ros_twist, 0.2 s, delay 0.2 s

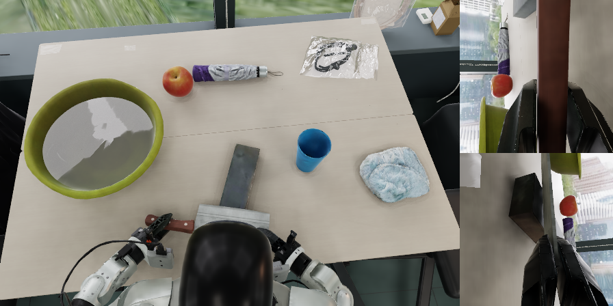R 169 -63 57, 61 76 -23, 38 -2 93, 2. L 186 163 51, 79 -53 -31, -36 0 -93, 18. Camera 2 -4 856, 42 3 -91, 7 -100 -1

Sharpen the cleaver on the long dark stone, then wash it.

right_twist: {linear: {x: 0.001, y: 0.000, z: -0.004}, angular: {x: 0.00, y: 0.00, z: 0.00}}
right_gripper: {position: 0.000}
left_twist: {linear: {x: 0.010, y: -0.002, z: 0.001}, angular: {x: 0.00, y: -0.02, z: 0.01}}
left_gripper: {position: 0.000}
